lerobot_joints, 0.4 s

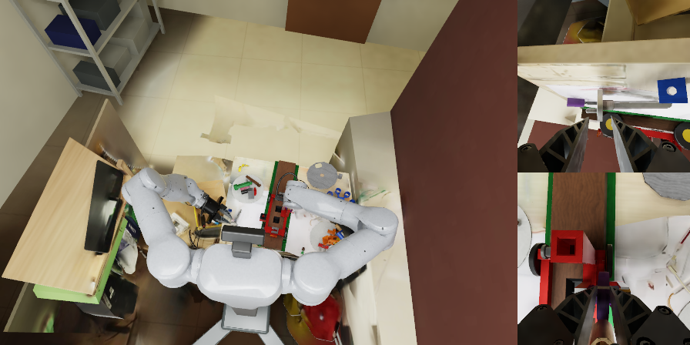R joints -11 -38 -16 -114 141 11 -65, 388 -157 99, 28 -3 -96, -10 -99 0, 11. L joints 4 -54 63 -76 107 39 48, 295 103 46, -30 -79 -54, 95 -25 -17, 23. Camera -155 -47 1355, 48 3 -88, 10 -99 2
{"right_j1.pos": -11.1, "right_j2.pos": -37.5, "right_j3.pos": -16.0, "right_j4.pos": -114.1, "right_j5.pos": 141.1, "right_j6.pos": 11.5, "right_j7.pos": -65.4, "right_grip.pos": 13, "left_j1.pos": 4.1, "left_j2.pos": -54.3, "left_j3.pos": 63.3, "left_j4.pos": -75.6, "left_j5.pos": 107.2, "left_j6.pos": 39.0, "left_j7.pos": 47.6, "left_grip.pos": 27}

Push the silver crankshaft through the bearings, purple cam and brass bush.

{"right_j1.pos": -11.1, "right_j2.pos": -37.5, "right_j3.pos": -16.0, "right_j4.pos": -114.1, "right_j5.pos": 141.1, "right_j6.pos": 11.5, "right_j7.pos": -65.4, "right_grip.pos": 0, "left_j1.pos": 5.1, "left_j2.pos": -54.5, "left_j3.pos": 62.0, "left_j4.pos": -75.9, "left_j5.pos": 108.2, "left_j6.pos": 38.1, "left_j7.pos": 46.9, "left_grip.pos": 26}
